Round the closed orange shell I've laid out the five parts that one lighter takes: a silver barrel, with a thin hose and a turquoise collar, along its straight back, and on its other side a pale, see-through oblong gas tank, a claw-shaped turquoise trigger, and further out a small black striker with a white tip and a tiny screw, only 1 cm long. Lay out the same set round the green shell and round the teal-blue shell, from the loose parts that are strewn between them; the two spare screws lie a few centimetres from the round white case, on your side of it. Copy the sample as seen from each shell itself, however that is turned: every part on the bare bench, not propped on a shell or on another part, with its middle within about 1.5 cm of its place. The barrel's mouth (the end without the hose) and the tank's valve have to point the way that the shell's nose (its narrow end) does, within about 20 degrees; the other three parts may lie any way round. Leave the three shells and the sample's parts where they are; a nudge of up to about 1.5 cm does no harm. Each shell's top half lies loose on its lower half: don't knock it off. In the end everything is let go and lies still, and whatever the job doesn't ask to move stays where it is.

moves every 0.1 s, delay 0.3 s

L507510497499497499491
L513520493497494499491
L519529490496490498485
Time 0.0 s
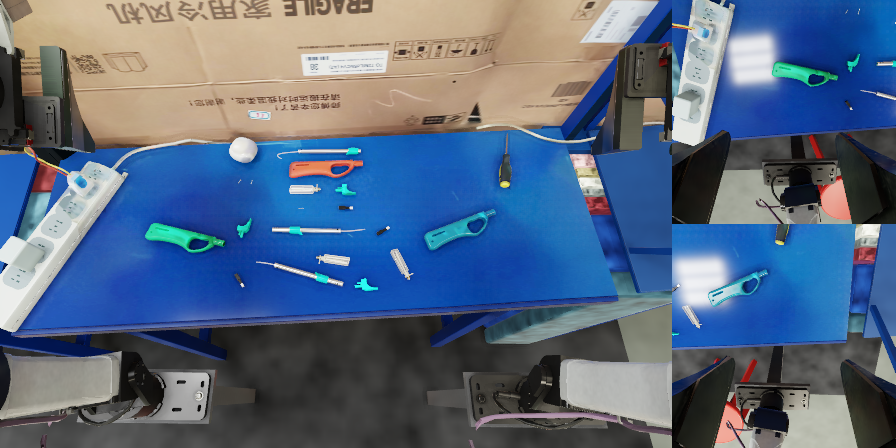C566 R588600322500587549600500500087 L413598326502589546600500496087

L523527489499488498490
L521523491501486499494
L520523493502485498490
L520525495501484497490
L520527495501484497494
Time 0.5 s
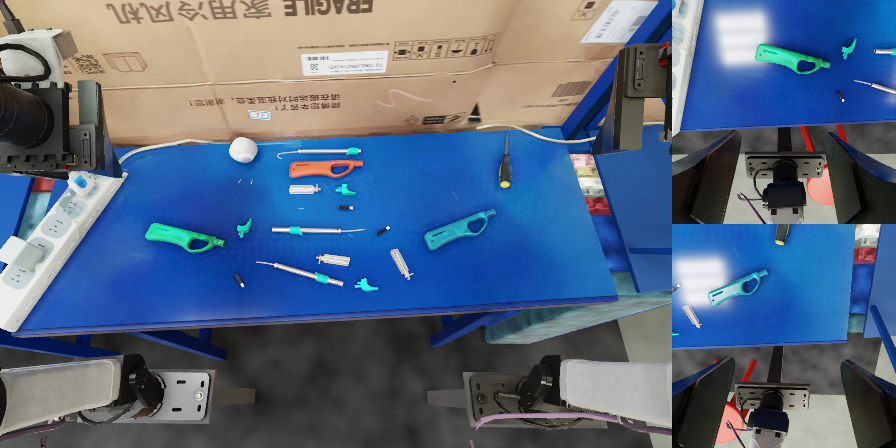C566 R588600322500587549600500500087 L421612321502593536600497503069

L521528495501484496490
L521528496501484495490
L521527497501484495494
L522527498501484494490
L524528498501484494490
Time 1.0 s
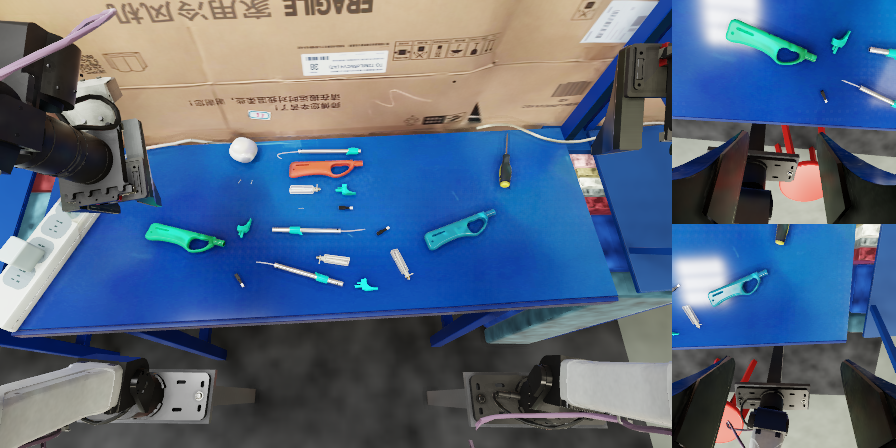C566 R588600322500587549600500500087 L430626317500595530598494518050

L524528498501485493494
L524528499501485493500
L525529500501485492500
L526528500501486492500
L527530501499486492500
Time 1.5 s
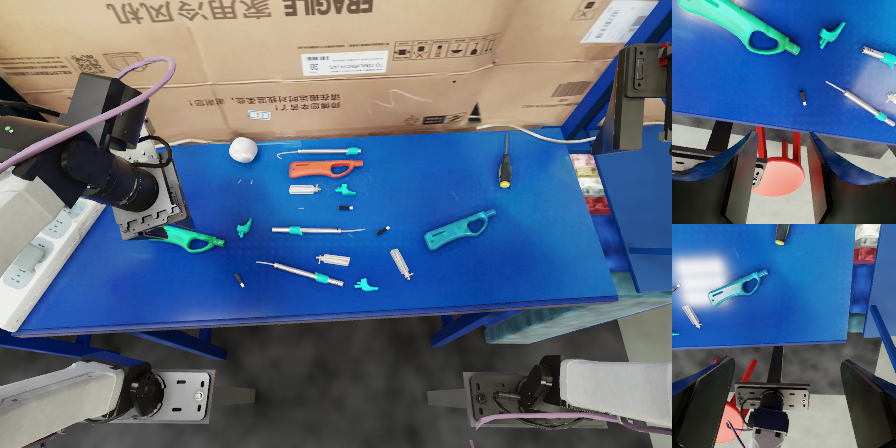C566 R588600322500587549600500500087 L439641314502597524594490533041

L527532501498487491500
L526533501497488491500
L519524501497491493500
L517519500497493494500
L515517500497494495500
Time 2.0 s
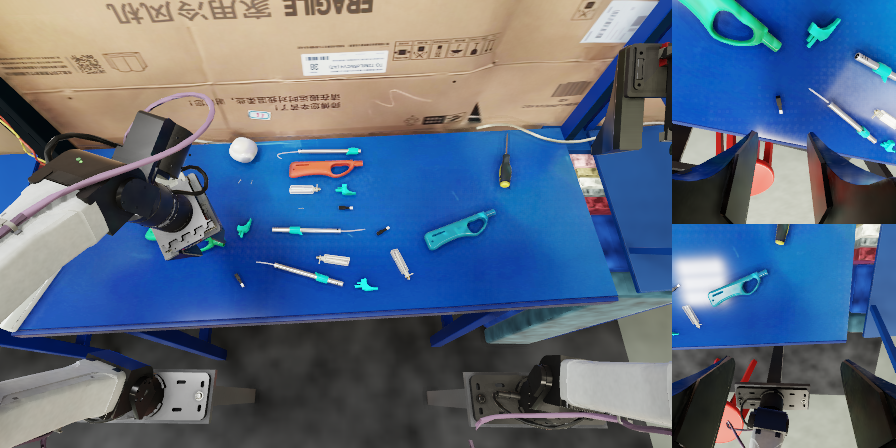C566 R588600322500587549600500500087 L446654312505598521587485547041

L513519495495495496500
L511519494494496497500
L510515494495497497500
L508511495496498498500
L506509493495499498500
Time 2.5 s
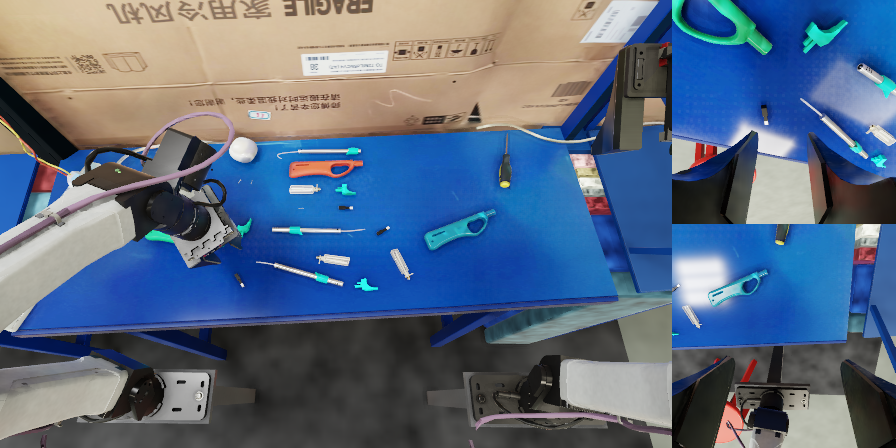C566 R588600322500587549600500500087 L450662312506598518583485554041

L504509493494499499500
L503511491494500500500
L503511491493500500500
L503509491494500500500
L503507491495500500500
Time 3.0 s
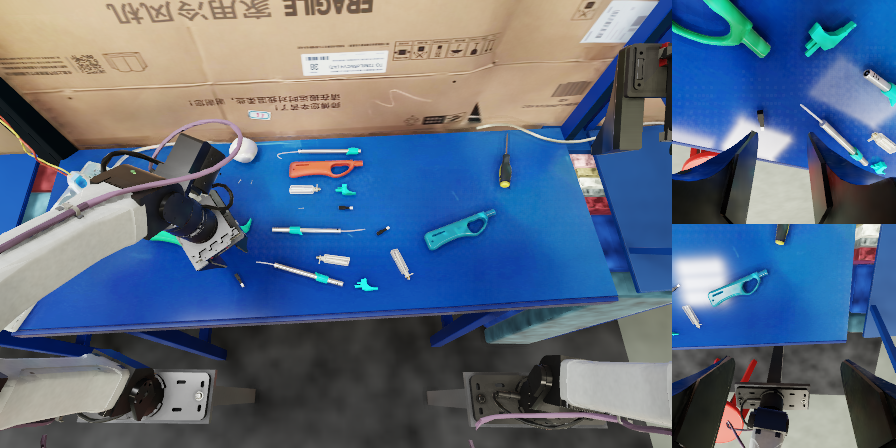C566 R588600322500587549600500500087 L451665312506599515582487556041

L503504492496500499500
L503503493497500499500
L502503493497500499500
L502503493497500499500
L502503492496500499500
